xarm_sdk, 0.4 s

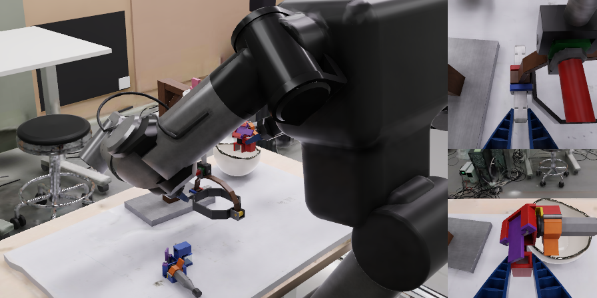R 450 -237 145, 80 14 -59, 12 -99 -8, 22. L 418 42 89, 0 -71 -71, -100 0 0, 14. Camera -554 884 768, 65 -65 -40, -71 -70 0
right.set_servo_cartesian([449.7, -237.1, 145.1, -172.1, -53.5, 0.4])
right.set_gripper_position(186)
left.set_servo_cartesian([418.4, 41.6, 89.2, 179.8, -45.1, -89.7])
left.set_gripper_position(117)

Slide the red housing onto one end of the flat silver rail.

right.set_servo_cartesian([449.1, -226.1, 136.1, -157.2, -43.2, -21.2])
right.set_gripper_position(0)
left.set_servo_cartesian([418.3, 41.7, 89.3, 179.9, -45.1, -89.8])
left.set_gripper_position(0)
